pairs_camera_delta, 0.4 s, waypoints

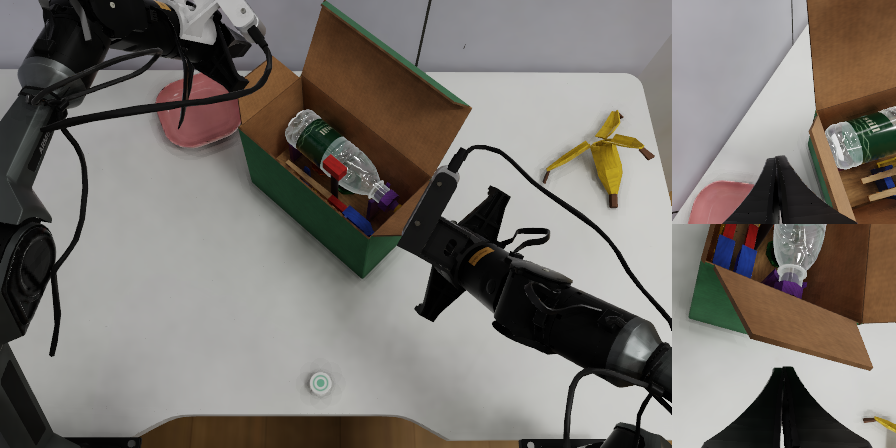R 123 16 741, -22 -25 94, 50 -86 -11, 0. L -123 -228 774, 50 -12 86, 59 77 -25, 0. Camera 856, 1 -39 -92

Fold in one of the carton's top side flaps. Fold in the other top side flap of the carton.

R: position x=+0 y=+0 z=+0 rotation rx=+0.0 ry=+0.0 rz=+0.1 | L: position x=-4 y=+19 z=+33 rotation rx=-4.6 ry=+0.2 rz=+1.1
